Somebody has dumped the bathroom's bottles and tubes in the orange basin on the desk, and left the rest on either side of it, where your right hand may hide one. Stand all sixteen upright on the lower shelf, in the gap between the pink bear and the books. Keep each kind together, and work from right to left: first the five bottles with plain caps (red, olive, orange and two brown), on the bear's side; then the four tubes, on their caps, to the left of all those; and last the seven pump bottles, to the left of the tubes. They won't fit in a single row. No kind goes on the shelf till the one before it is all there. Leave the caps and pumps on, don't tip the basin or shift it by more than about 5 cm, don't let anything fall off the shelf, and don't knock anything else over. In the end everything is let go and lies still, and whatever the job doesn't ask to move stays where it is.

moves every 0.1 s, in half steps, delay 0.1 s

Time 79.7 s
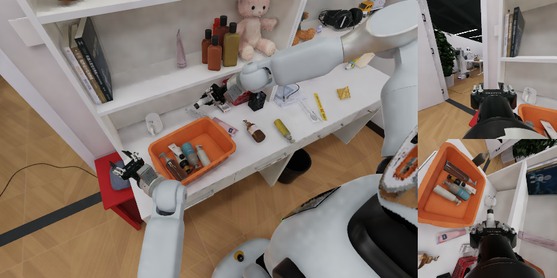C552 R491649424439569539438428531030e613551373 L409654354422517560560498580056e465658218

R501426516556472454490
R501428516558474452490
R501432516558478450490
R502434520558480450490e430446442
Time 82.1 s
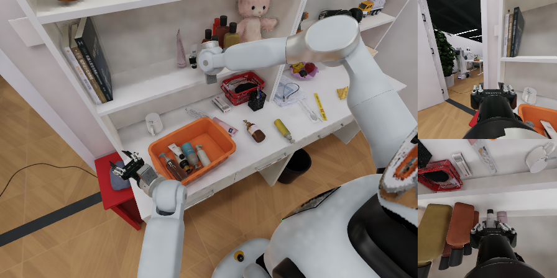C552 R480626473470547583406501466030e579558371 L409654354422517560560498580056e465658218

R500508498
R502508496
R500508496
R500508498
R500508498498498500517
R500506498498498500517
R502506498500500500515
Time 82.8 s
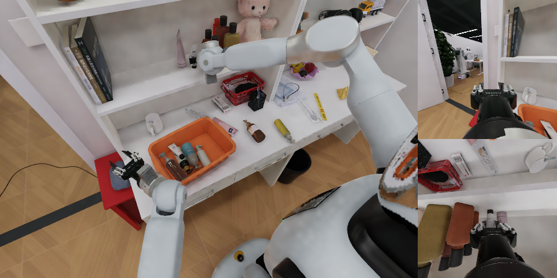C552 R480627473470548583406501466036e579559371 L409654354422517560560498580056e465658218

R500492502502500502505
R498492502
R498494502
R500492502
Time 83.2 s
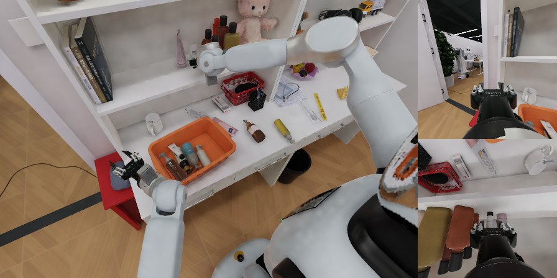C552 R480628472470548582406500465046e580559372 L409654354422517560560498580056e465658218

R510492479
R518494453
R524498424
R527498408e552478506
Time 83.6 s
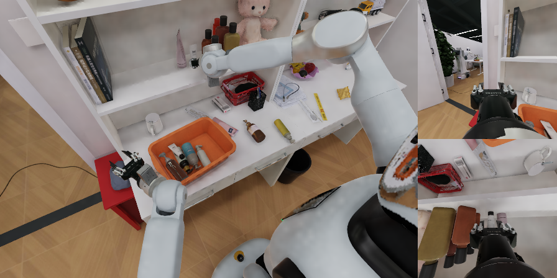C552 R483626467470547583406500466046e584555371 L409654354422517560560498580056e465658218

R535496386e562480507
R538498373
R539530387494490494527
R547560411491482487527
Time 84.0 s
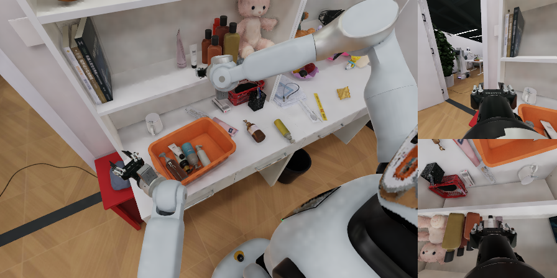C552 R491626446470547583406501465050e594551372 L409654354422517560560498580056e465658218

R559600463487480483519e560526523
R556620496485480483505e558546529
R561636519481484484500
R558634523481484486500
